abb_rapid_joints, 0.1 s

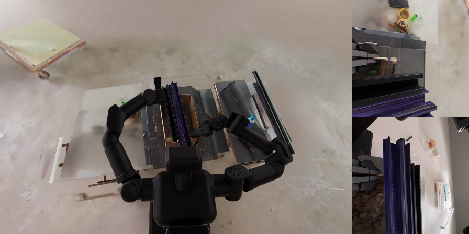R joints -55 -70 55 -127 -57 31 54, 337 -90 202, -14 83 -53, 99 13 -6, 4. L joints 72 155 68 -74 159 29 61, 619 117 193, 47 6 -88, 12 -99 -1, 4. Camera -144 43 1265, 50 -3 -86, -5 -100 0
T_ROB_R: MoveAbsJ [-55.0,-70.0,55.0,-127.0,-57.1,30.9,54.0], vmax, fine, tool0;
T_ROB_R: g_MoveTo 4.4;
T_ROB_L: MoveAbsJ [71.9,154.5,68.3,-74.5,159.1,28.6,61.3], vmax, fine, tool0;
T_ROB_L: g_MoveTo 4.2;

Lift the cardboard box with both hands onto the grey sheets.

T_ROB_R: MoveAbsJ [-53.7,-70.2,55.8,-126.1,-56.4,29.8,53.9], vmax, fine, tool0;
T_ROB_R: g_MoveTo 0.0;
T_ROB_L: MoveAbsJ [72.7,154.6,68.1,-74.5,158.6,28.2,60.7], vmax, fine, tool0;
T_ROB_L: g_MoveTo 0.0;
